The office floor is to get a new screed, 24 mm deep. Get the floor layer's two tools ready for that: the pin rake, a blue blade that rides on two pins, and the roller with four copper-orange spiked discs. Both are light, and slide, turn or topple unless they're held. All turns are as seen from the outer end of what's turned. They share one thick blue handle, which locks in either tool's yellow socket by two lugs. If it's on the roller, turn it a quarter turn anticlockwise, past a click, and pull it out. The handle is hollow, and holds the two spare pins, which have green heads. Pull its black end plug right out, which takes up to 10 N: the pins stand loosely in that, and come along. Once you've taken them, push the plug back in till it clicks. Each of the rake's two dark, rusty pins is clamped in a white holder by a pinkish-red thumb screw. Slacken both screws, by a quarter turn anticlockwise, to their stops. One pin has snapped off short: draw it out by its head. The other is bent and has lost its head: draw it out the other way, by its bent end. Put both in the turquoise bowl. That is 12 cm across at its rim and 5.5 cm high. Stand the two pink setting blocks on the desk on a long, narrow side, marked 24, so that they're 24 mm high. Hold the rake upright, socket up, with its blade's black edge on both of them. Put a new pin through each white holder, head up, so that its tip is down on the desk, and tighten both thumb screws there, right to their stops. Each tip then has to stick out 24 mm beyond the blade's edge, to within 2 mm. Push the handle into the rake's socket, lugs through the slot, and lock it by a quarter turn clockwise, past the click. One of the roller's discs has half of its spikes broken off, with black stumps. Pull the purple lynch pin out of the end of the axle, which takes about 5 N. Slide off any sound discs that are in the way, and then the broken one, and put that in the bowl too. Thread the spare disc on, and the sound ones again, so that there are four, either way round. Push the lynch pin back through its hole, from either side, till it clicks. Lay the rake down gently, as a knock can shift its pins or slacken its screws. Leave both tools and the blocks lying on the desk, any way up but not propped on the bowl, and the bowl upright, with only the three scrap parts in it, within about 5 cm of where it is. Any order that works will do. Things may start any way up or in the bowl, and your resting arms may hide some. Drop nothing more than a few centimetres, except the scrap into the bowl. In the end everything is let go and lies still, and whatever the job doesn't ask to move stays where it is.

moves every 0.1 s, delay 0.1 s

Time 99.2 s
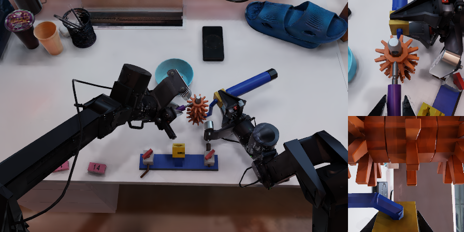C563 R531687361451501587500400500034 L504676342562570534548499413012

hold
hold
hold
L502499500
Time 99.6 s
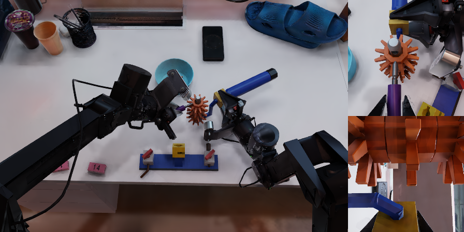C563 R531687361451500587499400500034 L504676342562570534548499412012

L503499501499499501490
L503498502
L502498504
L501502502
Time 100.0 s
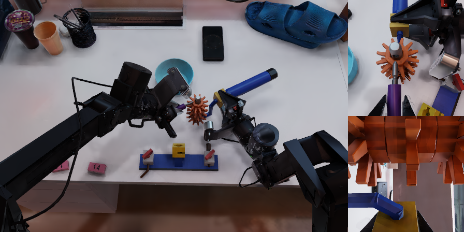C563 R531687361451500587499400500034 L504675342562570534548499412012

L501503502
L502503503
L504503504
L505502504
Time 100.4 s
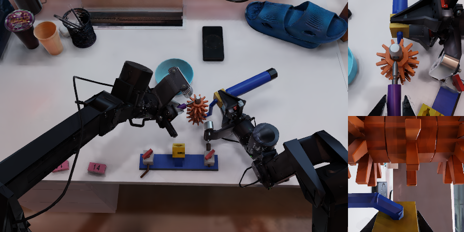C563 R531687361451500587499400500034 L505675343562571534548499413012

L505502504
L507502505
L508502507
L509502506
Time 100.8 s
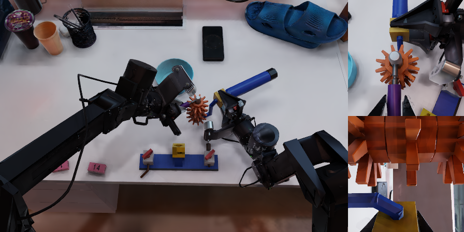C563 R531687361451500587499400500034 L507675344562571534548499412012

L508502506
L507502505
R497500498 L508501505
R495500497 L509501506
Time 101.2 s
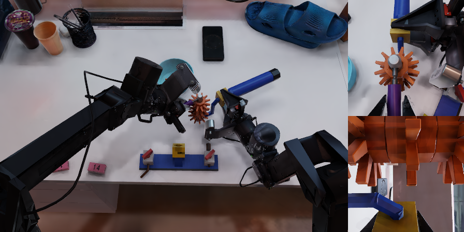C563 R533688362453500588499400500034 L509675345561572534549499413012

R494500497500497500490 L510501506
R493499496500497500490 L508501504
R496499497 L505501503
L503501503
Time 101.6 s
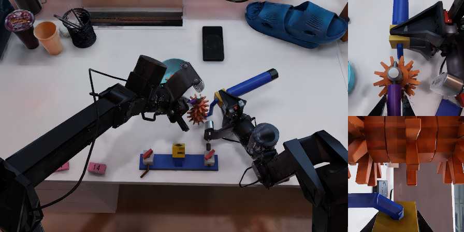C563 R531688361450501587499400500034 L511676346561572533549499413012

R502499501 L503501503
R502499501 L503500503
R502499501 L503500503
L502500503
L501500502
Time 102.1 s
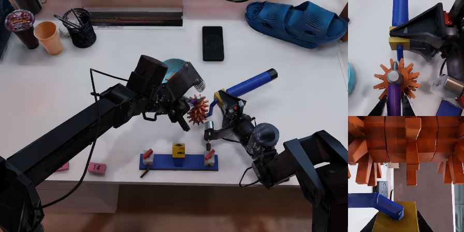C563 R531688362451501587499400500034 L511676346561571533549499413012

hold
hold
hold
L500500501500500500520
L500500501500500500520
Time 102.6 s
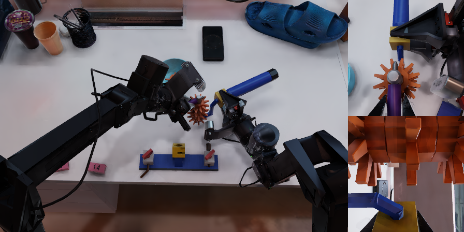C563 R531688362451501587499400500034 L511676347561571534549499413014

L500500500500500500516
R506500503500503500490 L499500498
R509500504500504500490 L499501498
R507500503500503500490 L499501498
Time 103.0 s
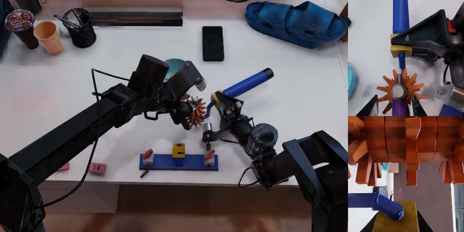C563 R529688361448500586499400500034 L512676347561571535549500413031

R503500502 L499501498
L492492494
L485483490
L474481487501500498500
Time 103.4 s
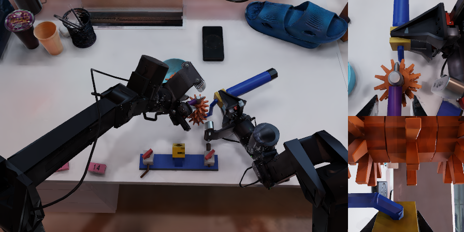C563 R531688361451500587499400500034 L510673345561572534549499413031

L467485487503501496500
L475493491502501496500
R492494497495498503490 L477494493504502494508
R485486495491496507490 L472495492505502492508
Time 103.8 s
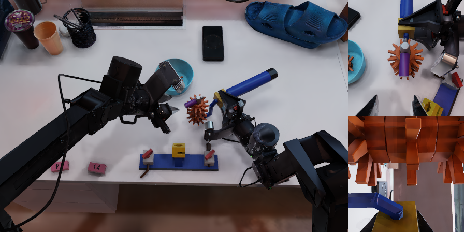C563 R530687361450501587500400501034 L499669342564568536550499413033

R482485494489494508490 L470495491505502492505
R482487494487494509490 L469494493506501492507
R482489493485494509490 L468495491507502491506
R482489493486494509490 L471495491506503492500
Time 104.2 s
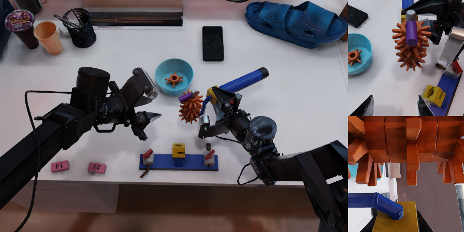C563 R524680359445506583510402514034 L486669338570559540550498414043

R481488493487493509490 L470494492506502492506
R481488493486493509490 L468495490506502491506
R482488493487494508490 L471496489506503492500
R479485492486493510490 L470497491507503491506
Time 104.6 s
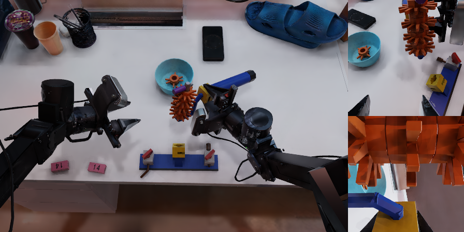C563 R518674357439510578518405527034 L474667336575551543551498414048

R477483491484492511490 L468498491507503490506
R482487493487494508490 L477498493505503492500
R481485492486493509490 L501502502504503496500
R478484491484492510490 L521507509503503498500
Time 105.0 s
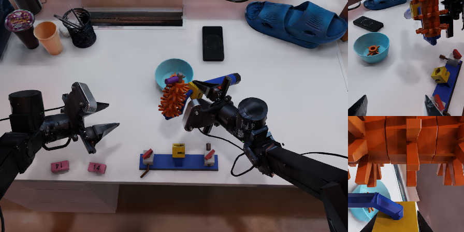C563 R510667355431514571527414543034 L464667335580540545550499413053

R474478489482491513490 L518507508
R472475488481490514490 L506504504
R472476488481490513490
R473477488480490513490 L499502500
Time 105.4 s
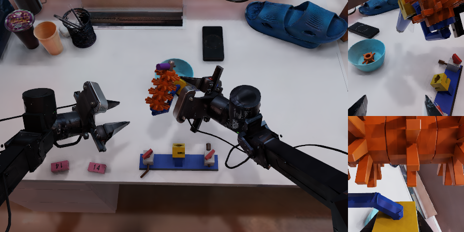C563 R502659352423515562534427560034 L470668336581539544548500412053

R473477487480490513490 L499502500
R473476487480490513490
R473477488481490513490
R473479488480490512490
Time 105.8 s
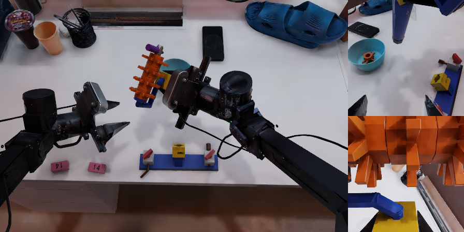C563 R491647348414512549537450578034 L470669336581539544548500412053

R473481488480490512490
R473480488479490512490
R475480489481491511490
R478484491483492509490
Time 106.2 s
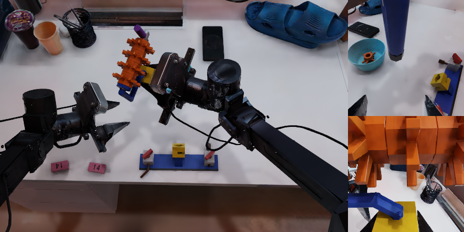C563 R481638345408507538535473590034 L469669336581539544548500412053

R482488493486493508490
R489496496490496504490
R492496497492496503490
R492494497493497504490
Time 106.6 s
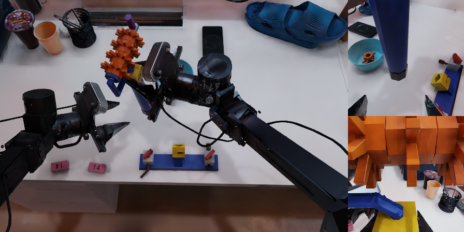C563 R476634343405504532531487594034 L469669336581539544548500412053

R491494496493496504490
R491495496494496503490
R492495497495497503490
R493495498495497503490
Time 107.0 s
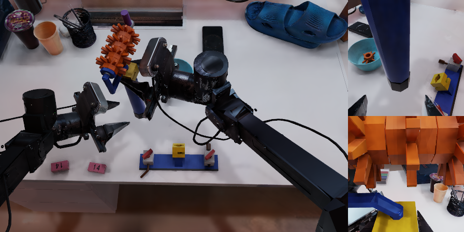C563 R474632342404501529529494596034 L469669336581539544548500412053

R493495498495497503490
R494496498495497502490
R496497498497498501490
R497499499
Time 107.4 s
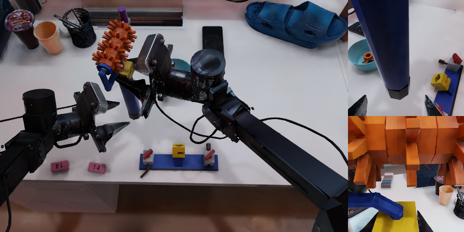C563 R472630341404500527527498596034 L469669336581539544548500412053

R498501500
R498502500
R498502500
R498502500
R499502500
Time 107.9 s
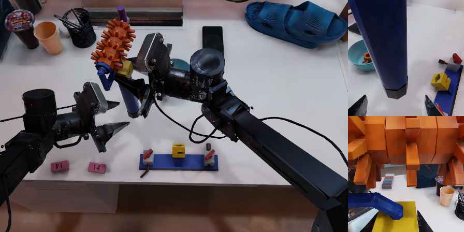C563 R472630341404499527527499596034 L469669336581539544548500412053

hold
hold
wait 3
L502503503500507500500
L504507506501514500500
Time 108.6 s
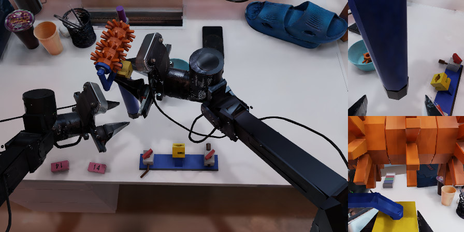C563 R471630341403500526526500597034 L469669336581539543547499412053

L510509506501517500500
L516508505502516500500
L517506503501509500500
L518504501501505499500
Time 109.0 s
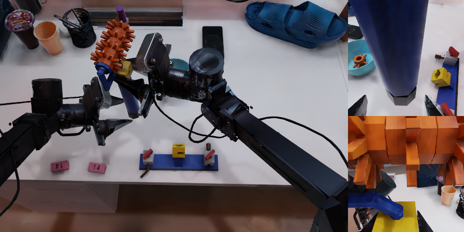C563 R471630341403500526526500597034 L472674340587540531533500406053

L513500501
L507501502
L503501501500500500467
L502500500500500500467
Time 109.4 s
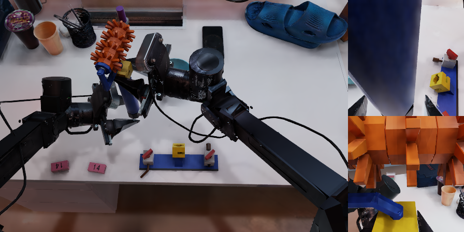C563 R471630341403500526526500597034 L476674341588538528531501405048

L502500499500500500478
L501500499500500500491
L501500499500500500491
L501499500500500500491
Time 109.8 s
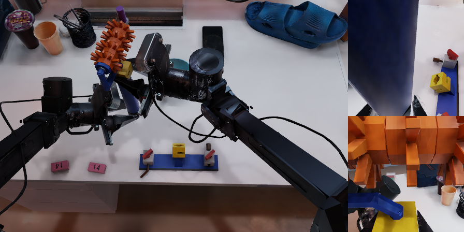C563 R471630341403500526526500597034 L476674341588538529531501405031

L500503499499500501490
L499506499
L498509499498500502490
L498512500497500503490
L498516500497500503490
R500496499 L498520500
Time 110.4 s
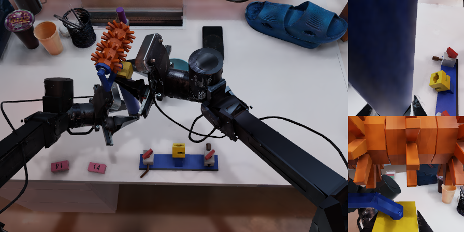C563 R471632342404502526526501596034 L476676341588539527530500404031

R500494498 L498523500
R500493498502500502490 L497527500498498503490
R500491499503500503490 L496537500497498503490
R500489499503500503490 L495548501497497503490
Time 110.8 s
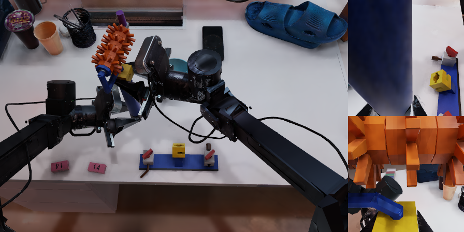C563 R471633341403502526526502597034 L477681341589537527528502404031

R501491500 L496551500497497502490
R501507500497500498490 L500534502503500499490
R499517502495500496490 L501529504505500498490
R499516502495501496490 L501532502503501498490
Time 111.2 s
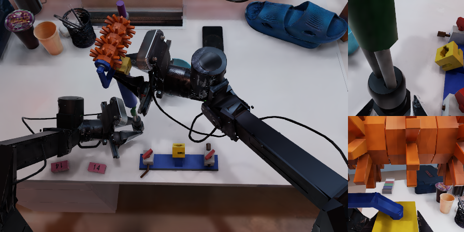C563 R471627341403497526526497597034 L476700340587541528531499405031

R499512502497501497490 L497520516502501498490
R500508502 L494507530502501498490
R500504501 L494497532503501498490
R500502501 L494496529501502498490
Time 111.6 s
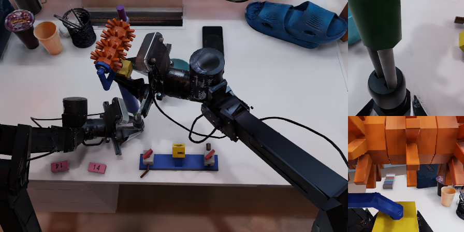C563 R471630341404500526526500596034 L474706350586540530532501405031

R500501501 L494495530499503498490
L493493533500503498490
L495495521500502498490
L495496521499502497490
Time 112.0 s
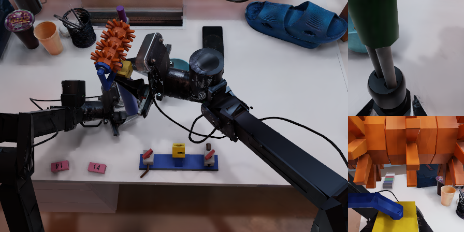C563 R471630341404500527527500596034 L471705362586540530532501405031

L495494527499502497490
L493492534500502498490
L495494521500502498490
L495495521499502498490
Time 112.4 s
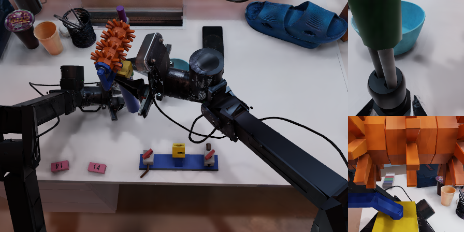C563 R471630341404500527527499596034 L469704372587540530532501405031

L495494525499502497490
L495493526500502497490
L496493520500503497490
L497495511499502498490
